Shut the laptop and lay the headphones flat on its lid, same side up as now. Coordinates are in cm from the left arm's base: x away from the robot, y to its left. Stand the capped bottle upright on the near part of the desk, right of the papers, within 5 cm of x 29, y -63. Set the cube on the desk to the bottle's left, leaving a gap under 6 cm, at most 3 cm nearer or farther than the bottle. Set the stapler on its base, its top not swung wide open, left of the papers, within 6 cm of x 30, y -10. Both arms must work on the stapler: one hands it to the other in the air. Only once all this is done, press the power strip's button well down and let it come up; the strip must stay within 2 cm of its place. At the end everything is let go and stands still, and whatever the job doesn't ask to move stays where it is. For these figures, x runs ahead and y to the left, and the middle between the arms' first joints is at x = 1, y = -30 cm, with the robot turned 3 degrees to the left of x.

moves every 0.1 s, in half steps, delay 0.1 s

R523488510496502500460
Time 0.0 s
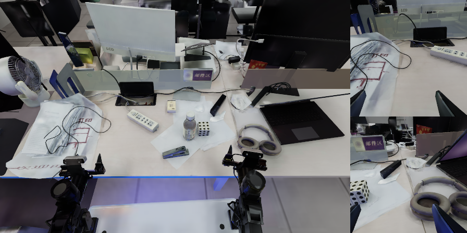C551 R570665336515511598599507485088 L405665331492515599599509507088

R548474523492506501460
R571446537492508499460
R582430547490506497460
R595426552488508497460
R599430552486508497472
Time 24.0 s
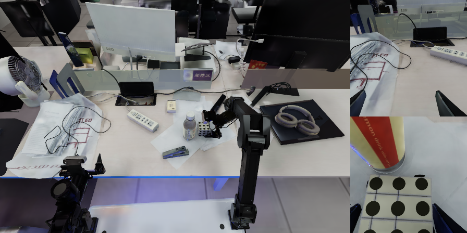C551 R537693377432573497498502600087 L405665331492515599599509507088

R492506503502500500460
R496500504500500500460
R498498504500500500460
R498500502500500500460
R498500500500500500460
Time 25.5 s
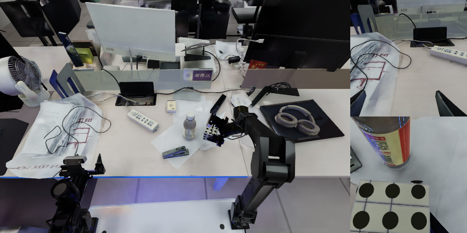C551 R542683362439574529547504588058 L405665331492515599599509507088

R524494462506584499490
R524492462506584501490
R526492460506586501490
R528498461506586501490
R530502461506584501490
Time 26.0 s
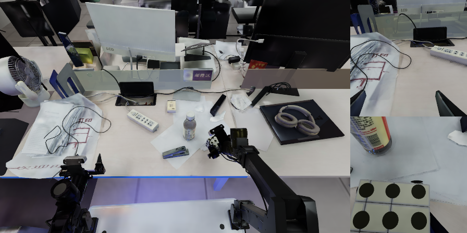C551 R546684346473576560592501540058 L405665331492515599599509507088

R527518469506574501490
R527534475506564501490
R521540490506542499490
R516532506510526499490
R508516517512514499490
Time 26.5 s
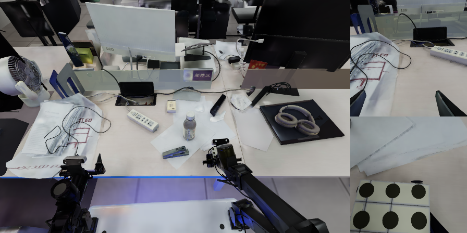C551 R549694338498578563600500504058 L405665331492515599599509507088

R506506517512508499490
R507500513508506499490
R507500509504504498490
R507498507
R506498505
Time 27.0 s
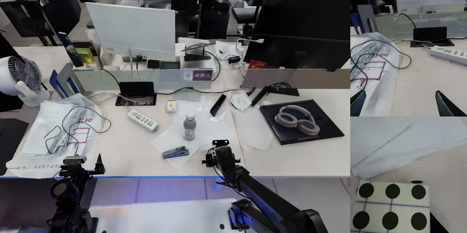C551 R549695340499575566600500502058 L405665331492515599599509507088

R506500503
R506500503
R506500505
R506500505
R506498503
R504498502
R504500502
R506500505
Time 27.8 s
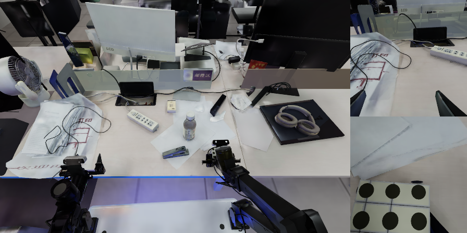C551 R549695340499575566600500502058 L405665331492515599599509507088

R506500505
R506498503
R506498503
R506500503
R506500503
R506500503
R506498505
R506500503
R506498503
R506498503
R506500503
R506500505
R506498505
R506498505502504498531
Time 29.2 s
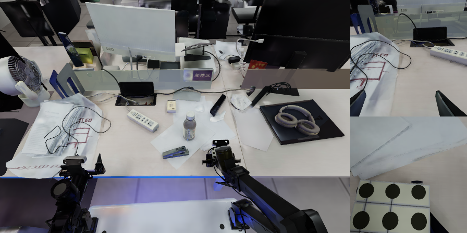C551 R549695340499575566600500502058 L405665331492515599599509507088

R506498503502504498531
R506498505502504498526
R505496507504504498507
R505496507
R505496507504504498500
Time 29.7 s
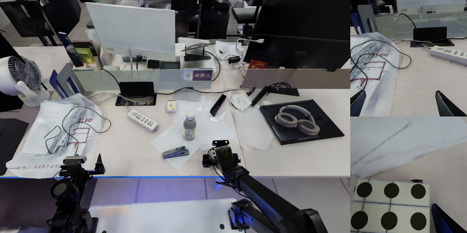C551 R549696339499576565600500502087 L405665331492515599599509507088

R505494509504504498500
R505472509504504498500
R505450509506504499500
R501418508508502499500
R501404506506500499500
R478410516520488502500
R457426524534476505500
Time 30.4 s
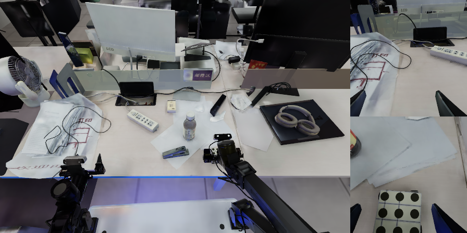C551 R548681340497573569600501503087 L405665331492515599599509507088

R434446535547464509500
R425454545557460510500
R427460545557460510500
R433454543557464512500
R448458535547474511500
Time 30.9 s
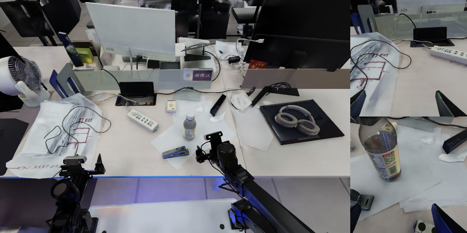C551 R533674346469548582594503533087 L405665331492515599599509507088

R463460528537482508500
R482466518524492504500
R495474512516498504500
R501484508510502503500
R503488506506504501500
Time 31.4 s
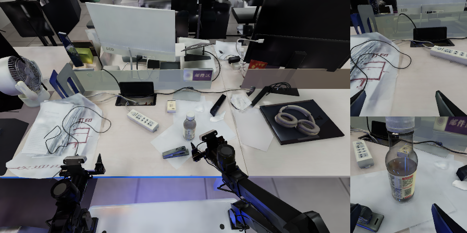C551 R527670350457532585589500545087 L405665331492515599599509507088

R503488506506504501500
R505488507506504501500
R503488506506504501500
R503488508506504501500
R503488506506504501500
R505486509506504501500
R505486509506504501500
R505488507506504501500
R503488506506504501500
R503488508506504501500
R505488509506504501500
R505486509506504501500
R505486509506504503500
R505486507506504503500
R503486506506504501500
R503486506506504501500
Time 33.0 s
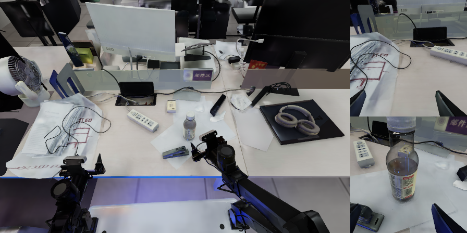C551 R527671350457532584589500545087 L405665331492515599599509507088

R505488509506504501500
R503488508506504503500
R503486508506504501500
R505486509506504501500
R505486509506504501500
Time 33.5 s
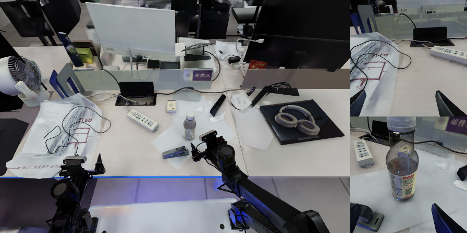C551 R527671350457532584589500545087 L405665331492515599599509507088

R495490526506504503500
R486496543506504503500
R478494562508504503500
R472492574512504503500
R472490578512504503500
R474486574512506503500
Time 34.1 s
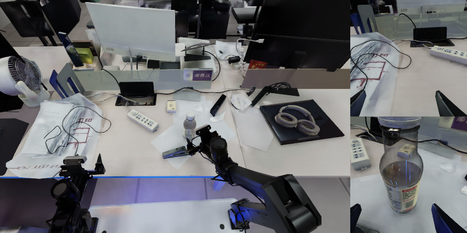C551 R521675360456534583589500546087 L405665331492515599599509507088

R477484566510506503500
R482486558508506503500
R488486543508506503500
R493486533508506503500
R498486522508506503460
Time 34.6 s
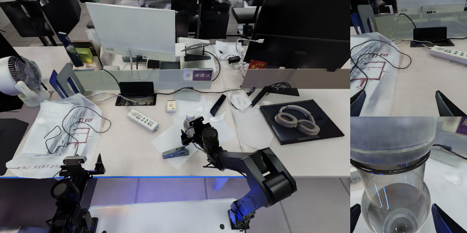C551 R516676371456533584589500546087 L405665331492515599599509507088

R503484514508506503460
R505484511508504503460
R505484509506504503460
R505484509506504503460
R503484508506504503460
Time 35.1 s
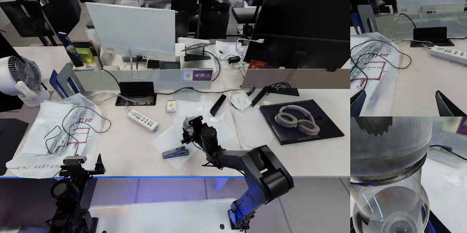C551 R515676373456533584589500546061 L405665331492515599599509507088

R505462507508506503490
R507440507508506503490
R538428504508512503490
R566436501506520501490
R599460498504526500490
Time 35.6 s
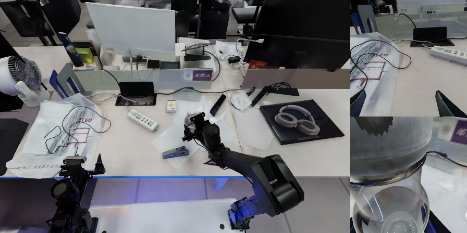C551 R521666372460530586591500542061 L405665331492515599599509507088

R617482494502530500490
R625492493502532500490
R621488492504532500490
R621488492506530501490
R621488492506530501490
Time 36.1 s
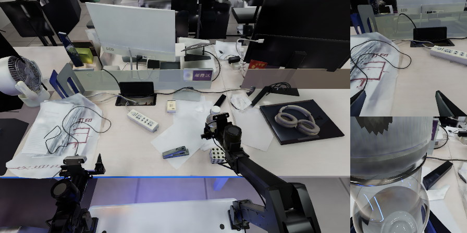C551 R546665370479532593598500522061 L405665331492515599599509507088

R615488480506528499490
R610488467506528499490
R587494441504526498490
R565498420504522498490
R537502411504516498490
